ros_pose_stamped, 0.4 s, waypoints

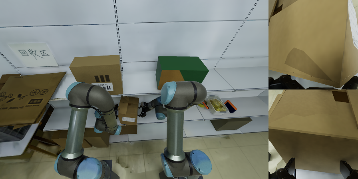R 505 -13 145, 13 63 -76, 99 -12 7, 88. L 527 196 149, 50 -43 -75, -80 10 -59, 87. Camera -90 67 1123, 69 -4 -72, -7 -100 -1
right_pose: {position: {x: 0.5046, y: -0.0129, z: 0.1453}, orientation: {x: -0.694, y: -0.633, z: -0.278, w: 0.201}}
right_gripper: {position: 0.0876}
left_pose: {position: {x: 0.5272, y: 0.1955, z: 0.1492}, orientation: {x: -0.576, y: 0.737, z: -0.345, w: 0.072}}
left_gripper: {position: 0.0872}

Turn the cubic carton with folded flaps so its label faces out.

right_pose: {position: {x: 0.5158, y: -0.0117, z: 0.1467}, orientation: {x: -0.669, y: -0.657, z: -0.273, w: 0.213}}
left_pose: {position: {x: 0.5213, y: 0.1938, z: 0.1480}, orientation: {x: -0.604, y: 0.716, z: -0.340, w: 0.081}}
left_gripper: {position: 0.0870}
